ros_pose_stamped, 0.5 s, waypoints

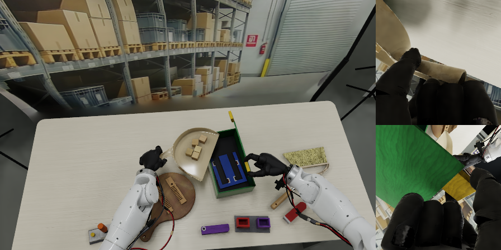R 470 -197 257, -14 98 -13, -99 -14 0, 37, tips 8 -111 206, 13 -161 199, -3 -123 128, 10 -123 116, 29 -121 107. L 591 139 141, 39 -71 -59, 85 52 -6, 19, tips 4 131 217, -2 156 202, -14 122 126, 0 125 114, 14 123 106. Camera 61 51 1369, 49 -2 -87, -7 -100 -1
right_pose: {position: {x: 0.4703, y: -0.1970, z: 0.2570}, orientation: {x: -0.568, y: 0.492, z: 0.499, w: 0.432}}
right_gripper: {position: 0.0375}
right_thumb: {thumb_x: 0.0081, thumb_y: -0.1113, thumb_z: 0.2059}
right_index: {index_x: 0.0127, index_y: -0.1608, index_z: 0.1992}
right_middle: {middle_x: -0.0033, middle_y: -0.1230, middle_z: 0.1278}
right_ring: {ring_x: 0.0098, ring_y: -0.1231, ring_z: 0.1163}
right_little: {little_x: 0.0293, little_y: -0.1209, little_z: 0.1072}
left_pose: {position: {x: 0.5907, y: 0.1392, z: 0.1414}, orientation: {x: 0.425, y: 0.782, z: -0.246, w: 0.383}}
left_gripper: {position: 0.0186}
left_thumb: {thumb_x: 0.0040, thumb_y: 0.1307, thumb_z: 0.2174}
left_index: {index_x: -0.0021, index_y: 0.1562, index_z: 0.2015}
left_middle: {middle_x: -0.0139, middle_y: 0.1224, middle_z: 0.1257}
left_ring: {ring_x: -0.0003, ring_y: 0.1250, ring_z: 0.1142}
left_little: {little_x: 0.0142, little_y: 0.1232, little_z: 0.1056}

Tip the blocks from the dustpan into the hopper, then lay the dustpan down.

right_pose: {position: {x: 0.4702, y: -0.1972, z: 0.2569}, orientation: {x: -0.568, y: 0.494, z: 0.497, w: 0.431}}
right_gripper: {position: 0.0000}
right_thumb: {thumb_x: 0.0067, thumb_y: -0.1124, thumb_z: 0.2060}
right_index: {index_x: 0.0121, index_y: -0.1619, index_z: 0.1997}
left_pose: {position: {x: 0.5945, y: 0.1068, z: 0.1554}, orientation: {x: 0.455, y: 0.774, z: -0.247, w: 0.365}}
left_gripper: {position: 0.0000}
left_thumb: {thumb_x: 0.0036, thumb_y: 0.1305, thumb_z: 0.2176}
left_index: {index_x: -0.0021, index_y: 0.1563, index_z: 0.2016}
